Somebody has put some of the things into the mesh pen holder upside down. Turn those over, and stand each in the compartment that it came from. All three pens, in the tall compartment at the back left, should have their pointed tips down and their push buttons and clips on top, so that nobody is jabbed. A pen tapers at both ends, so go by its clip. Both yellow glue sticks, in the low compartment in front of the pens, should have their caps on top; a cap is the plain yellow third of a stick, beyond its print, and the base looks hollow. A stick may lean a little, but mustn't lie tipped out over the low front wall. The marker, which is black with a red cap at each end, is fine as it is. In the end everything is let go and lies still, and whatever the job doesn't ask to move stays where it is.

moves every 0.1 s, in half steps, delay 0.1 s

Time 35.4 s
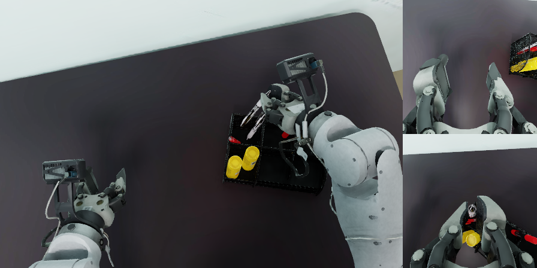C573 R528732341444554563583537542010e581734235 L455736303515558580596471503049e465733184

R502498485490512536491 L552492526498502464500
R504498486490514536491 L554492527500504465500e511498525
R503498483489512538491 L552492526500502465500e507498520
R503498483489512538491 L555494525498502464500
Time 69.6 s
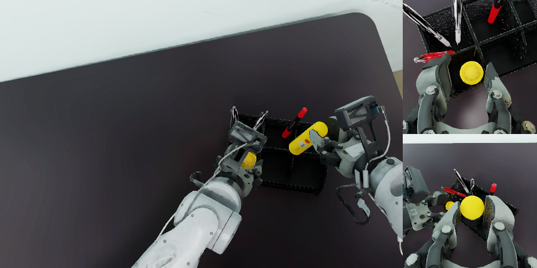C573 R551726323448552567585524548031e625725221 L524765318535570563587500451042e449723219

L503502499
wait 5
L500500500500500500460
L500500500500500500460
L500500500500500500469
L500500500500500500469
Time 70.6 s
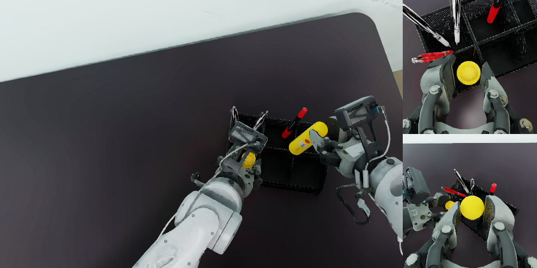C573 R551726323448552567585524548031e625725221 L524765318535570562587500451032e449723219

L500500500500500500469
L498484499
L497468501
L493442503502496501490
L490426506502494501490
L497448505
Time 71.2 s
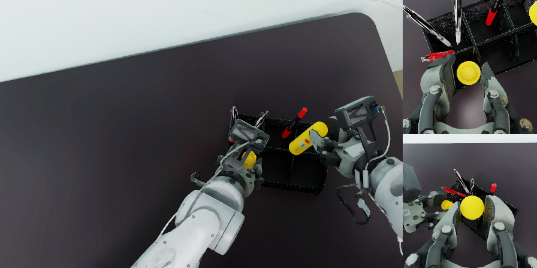C573 R551726323448552567585524548031e625725221 L524758317534571562588500452032e449722220

L494450506503492499490
L492438502500488500490
L500438504501492498490
L500436504503492499490
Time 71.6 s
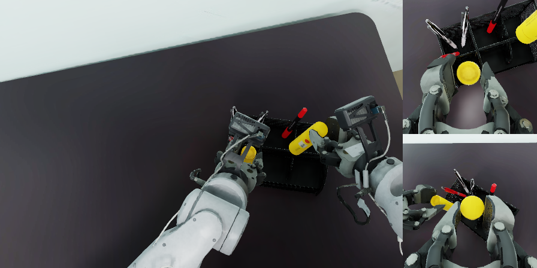C573 R551726323448552567585524548031e625725221 L523748318530570564590501457032e449720223

L496430502501490498490
L501434505504492498490
R497500501 L497436505503492499490
R496500500 L493432500500490500490
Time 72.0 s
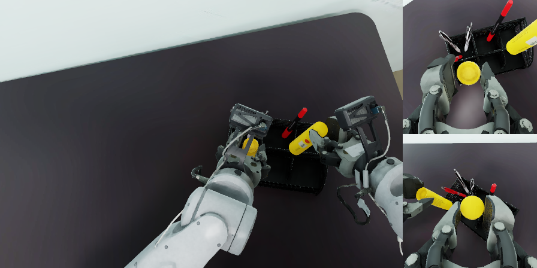C573 R551726323448552567585524548031e625725221 L522736318526570566593500463032e450718226

R494500499 L495438504503492499490
R470500499501498494490 L477450503503494499490
R448498497504496489490 L454454498501492498490
R429496495505494487490 L434464501503494499490
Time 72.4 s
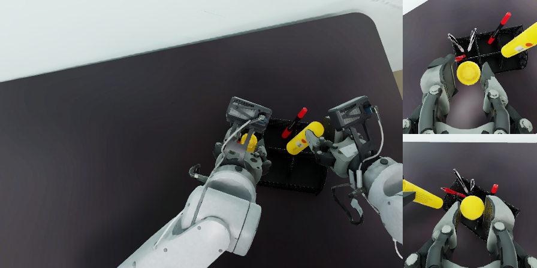C573 R548727323449554568585520548031e624725224 L519726318523570567595500468032e448715230

R423496496505494487490 L428482499e438484487
R422494493504494489490 L429494498e435482485
R426496496504494489490 L430492500
R432496497503494490490 L437490500
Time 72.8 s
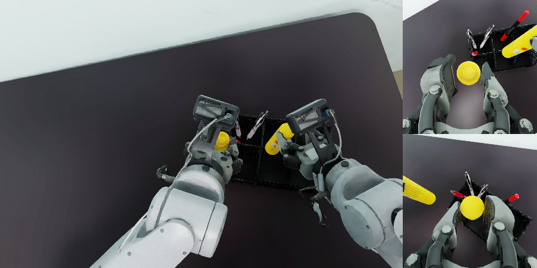C573 R535727322453556568586509551031e619726234 L506723317522570568595500469032e438713227

R441496498502496492490 L444494500
R453496497502498492490 L454496498e458484484
R469498498 L472496497e465480493
R473498498501498498490 L475494499
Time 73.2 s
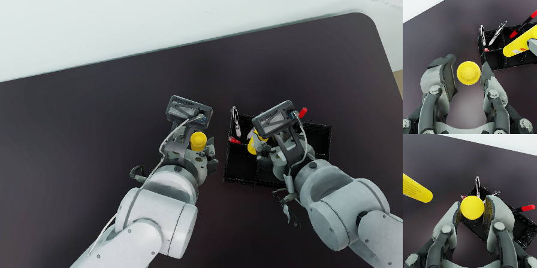C573 R525727321455558568585503553031e612726241 L496722317522570568595500469032e431711223

R477500500502498497490 L479496499
R476500497 L477496500
R482500499499500497490 L479496499e475482495
R482500499499500497490 L484496500e473480498
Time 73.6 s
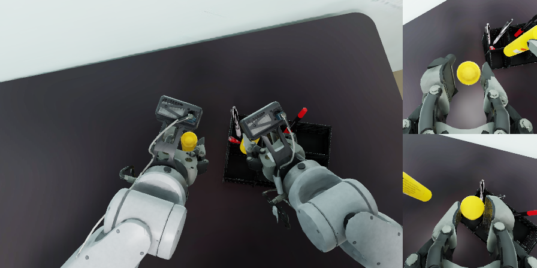C573 R521726321456558569584501554031e609726243 L493722317522570568595501469032e428710222

R481498500501498498490 L481496500
R482500499e498490520 L485496498
R484500500499500497490e499488521 L484496500
R495500501 L490496501
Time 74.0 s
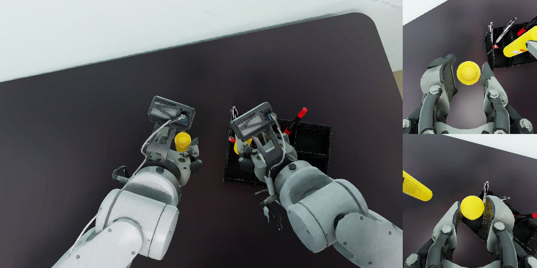C573 R518726321456558568584500554031e607726246 L490722316521570568595501469032e424707221

L496496500e490490501
Le492490502
L497496501
hold
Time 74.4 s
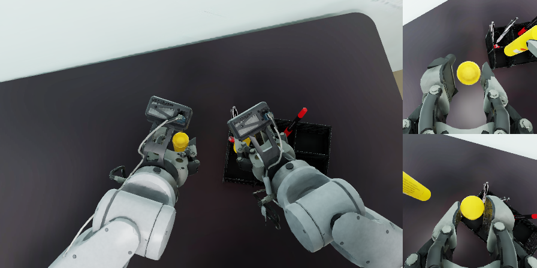C573 R517726321457559568584498554031e607725248 L489722316522570568595501469032e423706221

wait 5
R501520498501510498490
R504542498503520499490
R500566488500522500490
R500574488497524501490
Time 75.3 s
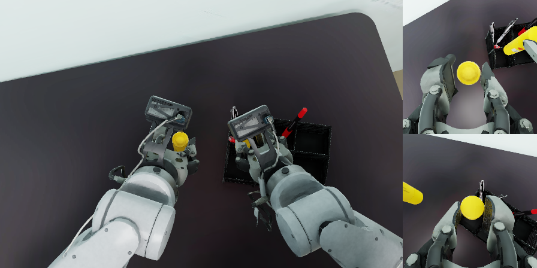C573 R518731322465557574589497545031e606726245 L489721316521570568595501469032e423706221

R496578491496516500490
R493578496497506501490e474530445
R497556498e477526449
R495558497
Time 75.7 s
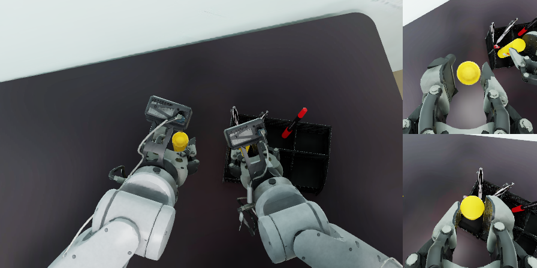C573 R518745321472558577593497536031e602731238 L489721316521570568595501469032e423706221

R495556504
R499556502
R498546499e486510473
R498536499e486510473
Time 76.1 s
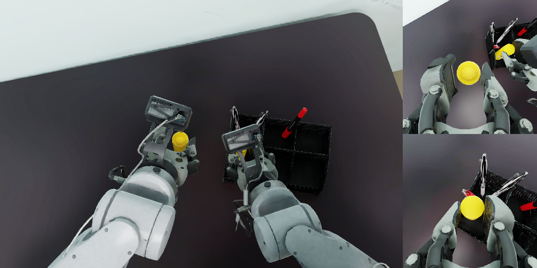C573 R517755322472558577593497536031e600733233 L489721316521570568595501469032e423706221

R499534497
R498526499
R498518499
R498514499
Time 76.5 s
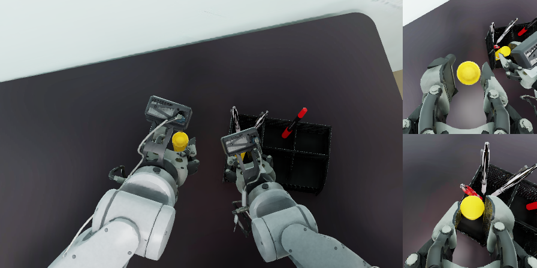C573 R517761322472558577593497536031e598734229 L489721316521570568595501469032e423706221

R498514499
R499516497
R499516497
R499516497
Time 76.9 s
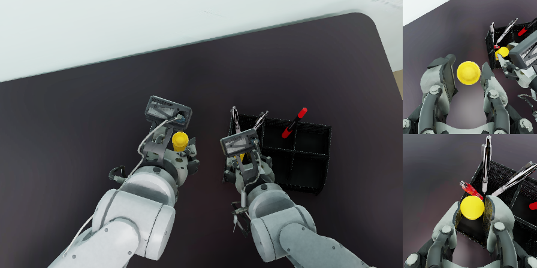C573 R517763322472558577593497536031e598735229 L489721316521570568595501469032e423706221

R501510498
R501504498
R500500500
hold
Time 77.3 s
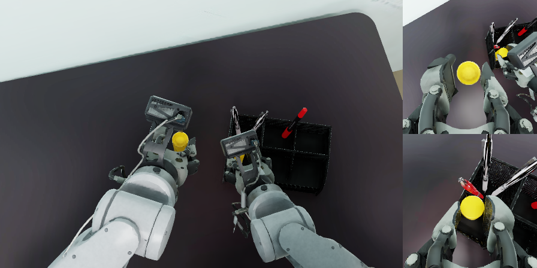C573 R517765322472558576593498536031e598735228 L489721316521570568595501469032e423706221

hold
R498502499500500500514
R498500499500500500510
R498500499500500500508
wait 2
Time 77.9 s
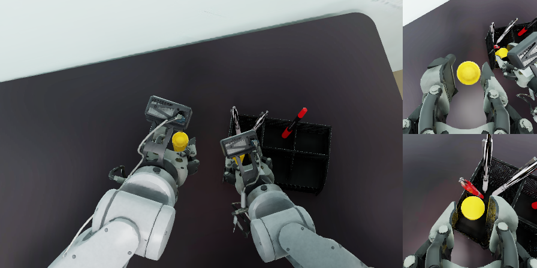C573 R517765322472558576593498536040e598735228 L489721316521570568595501469032e423706221

hold
R500482500
R500464500
R498466503
R502470504 L500500500499500497490
R503474502 Le490488501
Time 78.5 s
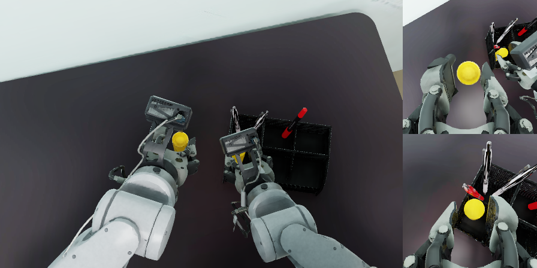C573 R516760322472558576593498536040e598735229 L489721316521570568595501469032e423706221

R502470504 Le489488503
R501474503 L499502502500500500490
R501478503501500503500e495502497
R501482503e494502494 L502502501498498496490
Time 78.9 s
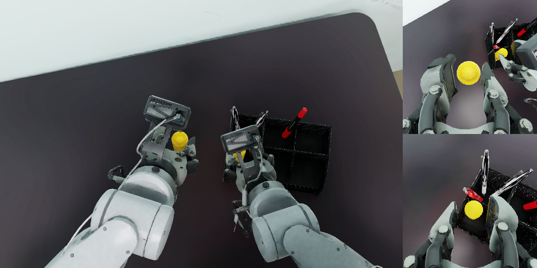C573 R517756322472559576593498536040e598734231 L489721316522569569595500470032e421705221

R502486501
R500484500
R502482501 L502500501500500496490e491490499
R501486503 Le491490499
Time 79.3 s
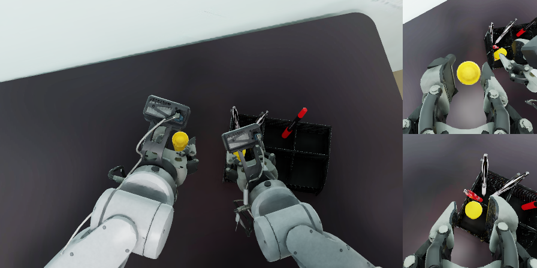C573 R517753321472559576593499536040e597734230 L489721317523569568595498470032e421704221

R502494504 L494502499
R502496504
R502496504
R501498503
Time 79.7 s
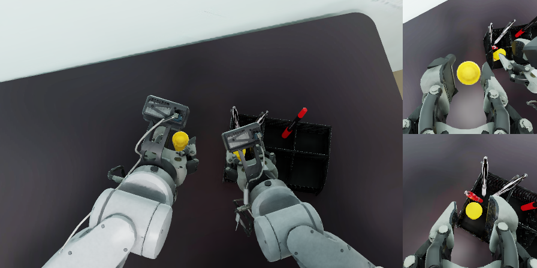C573 R517752322471558576593499536040e597734230 L489722317523569568595497470032e421704221

hold
hold
hold
hold
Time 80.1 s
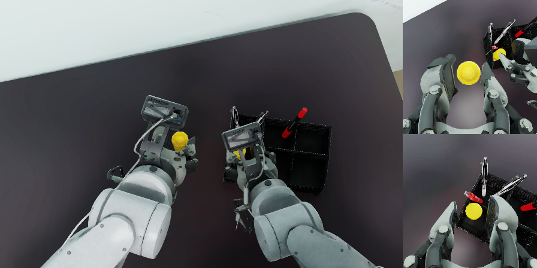C573 R517752322471558576593499536040e597734231 L489722317524569568595497470032e420703221

hold
R505480503498502511524 L505502503500498488490
R507460504495504520524 L508504507498496476490
R510462506494506529515 L507510509493494468490
R511478504493506535500 L508510510493492465490
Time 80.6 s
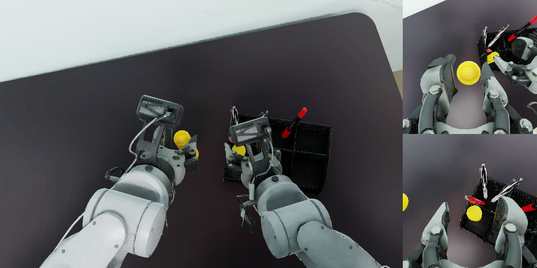C573 R518747323467557576594509534062e598735229 L490722317530567568595486472032e421706219

R512488503492506537500 L508510510494492464490
R513488501492506537500 L508510510495494462490
R512486503492506537500 L507510509495492462490
R512486503490506536500 L507510509494492464490
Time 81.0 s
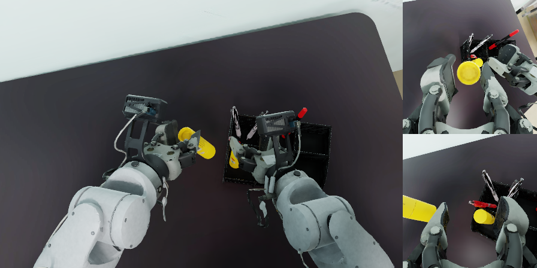C573 R519743324457551574590533530064e598736223 L492723319543560567590463476032e424712214

R512486503490506536500 L509510508494494464490
R512486503492506537500 L508510510495492462490
R512486503492506537500 L508510510495492462490e542536476
R514488504492508537500 L508512510494492464490
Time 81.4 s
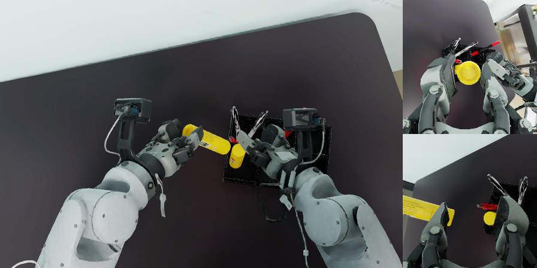C573 R522739325445541573576560524064e595737215 L494724321556548568576437483032e430719209

R513486505492508537500 L507510511494492464490
R511490504490506536500 L507510509495494462490
R513490505490506536500 L507510509495492462490
R513490505490506536500 L507512509492492463490
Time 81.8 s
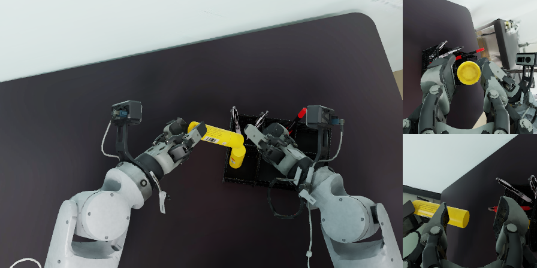C573 R524735326439529573558579517064e589737209 L496725323563534569557419488032e438724205

R513490505492508537500e457498474 L509510508494494464490
R513488505492508537500e456498476 L507510511495492462490
R512490503489506538500 L508510510495492462490
R511490504490506536500 L508510510494494464490
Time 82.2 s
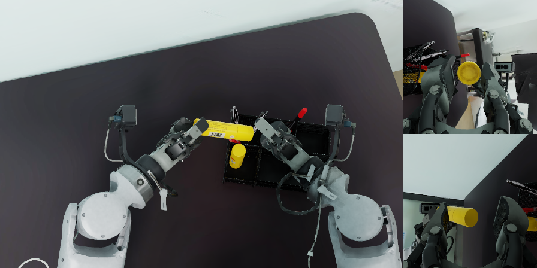C573 R526732327436516575535593510064e582737205 L498726325567519571534406493032e446728202

R511490504490506536500 L508510510494494464490
R511488504492506537500 L508510510494492464490e555512493
R510492503494506529500 L516510507494494471490e551510496
R506498501493504519500 L525506505496496479490
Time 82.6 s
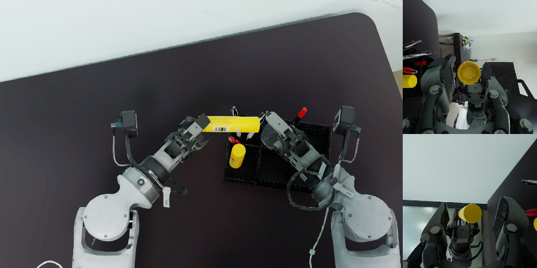C573 R529728328436504577511599504064e576737203 L500728327567505574510400498032e454731201

R504498500495502516500 L523504504499498486490
R503500499498500508500e513502498 L520504502500500493490
Re521502501 L516504500
R497506498 L517502499
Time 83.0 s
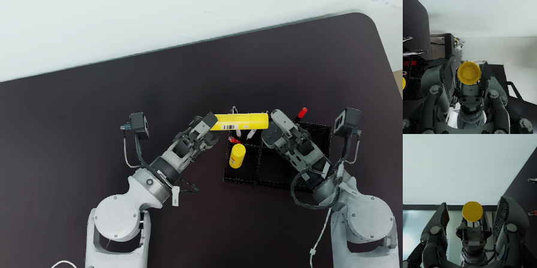C573 R530727329437500578502600502064e575736202 L504728328566500575502400499032e459731201

R497504498 L517502499
R497504498 L517502499499500497490
L516500500
L512502500
